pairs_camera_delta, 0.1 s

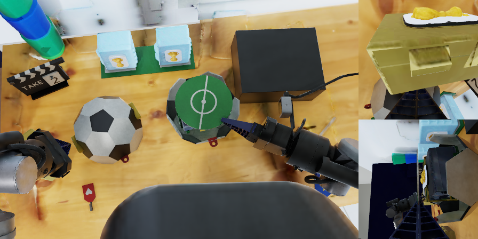R 110 2 767, -89 -42 17, 5 28 96, 3. L -293 69 843, 8 -7 99, -62 -78 0, 0. Camera 888, 0 -26 -97

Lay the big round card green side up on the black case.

R: position x=-2 y=-1 z=+2 rotation rx=+0.4 ry=-0.3 rz=+0.1 grip=-3 | L: position x=+0 y=+0 z=+0
